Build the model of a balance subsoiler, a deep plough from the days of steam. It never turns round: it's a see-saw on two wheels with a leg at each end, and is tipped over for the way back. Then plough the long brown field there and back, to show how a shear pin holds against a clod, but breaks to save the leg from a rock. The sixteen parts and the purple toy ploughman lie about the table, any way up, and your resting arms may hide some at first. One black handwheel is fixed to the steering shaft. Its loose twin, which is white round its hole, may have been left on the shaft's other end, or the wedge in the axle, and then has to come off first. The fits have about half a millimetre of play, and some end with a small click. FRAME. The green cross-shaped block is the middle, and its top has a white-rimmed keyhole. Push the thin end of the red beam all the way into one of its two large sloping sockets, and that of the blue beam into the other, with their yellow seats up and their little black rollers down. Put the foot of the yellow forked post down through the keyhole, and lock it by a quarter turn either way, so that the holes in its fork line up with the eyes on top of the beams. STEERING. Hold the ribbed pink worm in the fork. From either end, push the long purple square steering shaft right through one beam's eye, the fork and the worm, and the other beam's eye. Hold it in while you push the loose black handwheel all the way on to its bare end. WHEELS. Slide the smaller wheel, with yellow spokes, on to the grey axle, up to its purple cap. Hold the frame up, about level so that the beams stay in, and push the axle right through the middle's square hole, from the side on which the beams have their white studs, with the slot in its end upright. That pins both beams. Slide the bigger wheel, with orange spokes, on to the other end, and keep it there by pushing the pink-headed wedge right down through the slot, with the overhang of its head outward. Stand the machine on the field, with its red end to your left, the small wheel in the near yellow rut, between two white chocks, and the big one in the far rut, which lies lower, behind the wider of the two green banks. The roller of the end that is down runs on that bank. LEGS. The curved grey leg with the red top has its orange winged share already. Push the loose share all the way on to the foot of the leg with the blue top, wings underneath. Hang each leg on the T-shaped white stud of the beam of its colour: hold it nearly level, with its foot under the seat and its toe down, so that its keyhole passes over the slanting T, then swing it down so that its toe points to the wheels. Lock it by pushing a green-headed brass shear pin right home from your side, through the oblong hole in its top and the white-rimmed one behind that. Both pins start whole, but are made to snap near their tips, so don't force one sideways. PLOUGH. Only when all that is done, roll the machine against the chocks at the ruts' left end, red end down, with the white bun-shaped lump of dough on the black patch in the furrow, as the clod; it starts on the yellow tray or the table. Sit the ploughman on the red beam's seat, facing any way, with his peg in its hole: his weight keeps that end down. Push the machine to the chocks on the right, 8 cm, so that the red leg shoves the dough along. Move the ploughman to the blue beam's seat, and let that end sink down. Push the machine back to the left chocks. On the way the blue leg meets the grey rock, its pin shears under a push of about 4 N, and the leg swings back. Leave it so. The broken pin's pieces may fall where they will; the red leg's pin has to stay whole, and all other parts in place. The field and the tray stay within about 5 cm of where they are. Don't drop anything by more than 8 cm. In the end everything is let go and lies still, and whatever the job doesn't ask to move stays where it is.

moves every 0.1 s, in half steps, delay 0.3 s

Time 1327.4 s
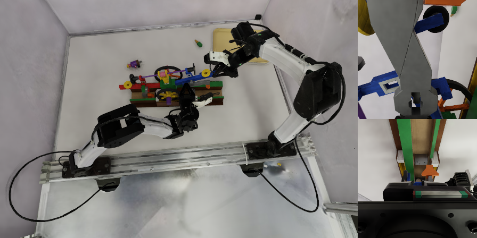C569 R533682370439579496504498400013 L505688363497503600503600497020

L499498508500498498490
L499498506
L499498506
L499498506
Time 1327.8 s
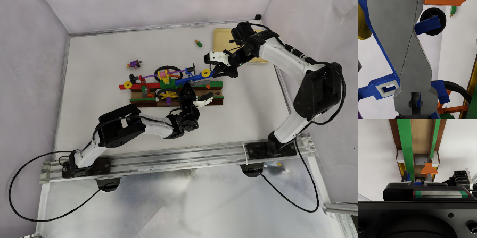C569 R533682370439579496504498400013 L506688363497503600503600497020

L499500506
L499500504
L497500504
L497502504
L497502504
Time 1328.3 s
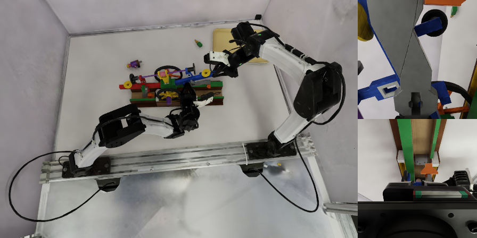C569 R533682370439579496504499400013 L506688363497503600503600497020

L490502503500496500490
L486502504500494502490
L484500504500492502490
L482500502500490502490
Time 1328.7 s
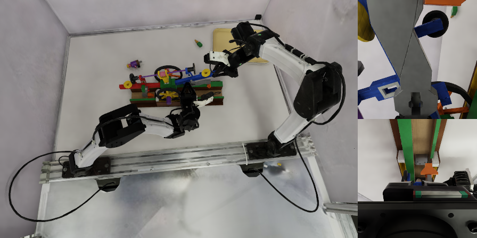C569 R533682370439579496504499400013 L506688364497503600504600497020

L480500503500490502490
L476500503500488502490
L480500505500490502490
L483500506500492502490
L485502506500494502490
L487502506
L487502506
L487500506
L487502506
L487500506
L487500506
L487502506
L489502506
L489502506
L488500502499494508490
L488500500500494516490
L488500498499494508490
L488500498501494496490
L488502498502492484490
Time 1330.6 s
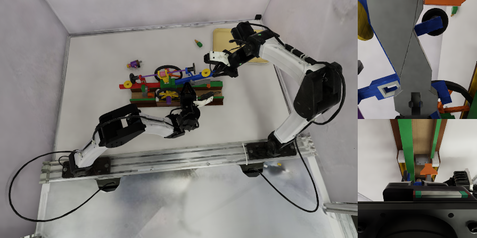C569 R533682370439579497504499400013 L506688364496503600502600497020

L487502496503492475490
L488502498502492486490
L490500497500494498490
L493500495499496510490
